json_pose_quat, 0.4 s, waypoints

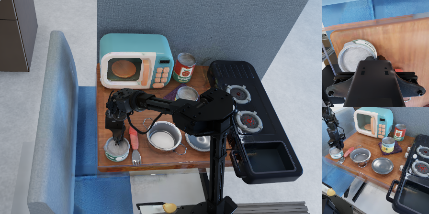R 268 192 36, 0 0 -100, 100 -9 0, 6. Camera -210 242 743, 63 -19 -76, -10 -98 17
{"arm": {"position": [0.268, 0.192, 0.036], "rotation": [0.000, -0.740, -0.673, 0.001], "gripper": 0.006}}

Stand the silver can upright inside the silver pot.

{"arm": {"position": [0.267, 0.191, 0.039], "rotation": [-0.001, -0.740, -0.673, -0.003], "gripper": 0.000}}
